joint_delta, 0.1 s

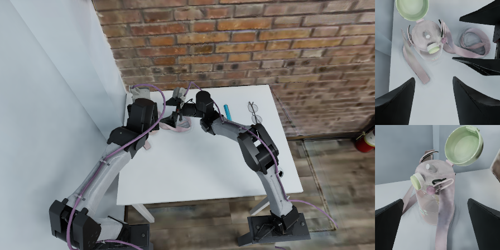R joints 32 136 97 37 -46 -2, 472 125 168, 21 98 -2, 98 -21 1, 86. L joints -27 82 76 -31 -23 -16, 382 181 257, 83 2 -55, 2 -100 -1, 49. Camera -98 46 1001, 51 -2 -86, -6 -100 -1

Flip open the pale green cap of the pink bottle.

R477440443473478496501 L499504502499500499501
